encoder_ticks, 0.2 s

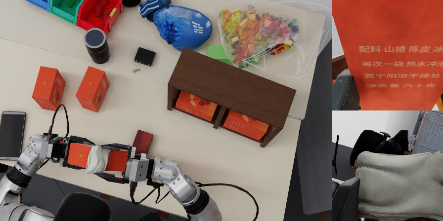R joints -59 -50 8 -28 77 32 38, 187 28 336, -15 98 13, 95 11 28, 56. L joints -13 49 -2 -19 -64 -8 -66, 206 76 235, 4 -93 37, -96 -14 -25, 49. Camera 42 -174 1392, 28 8 -96, 30 -95 0
1372,1482,2138,1724,2919,2410,2478,56,1898,2605,2030,1827,1323,1952,1292,49

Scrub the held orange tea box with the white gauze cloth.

1473,1467,2123,1740,2855,2348,2576,17,1898,2605,2029,1827,1323,1952,1293,6
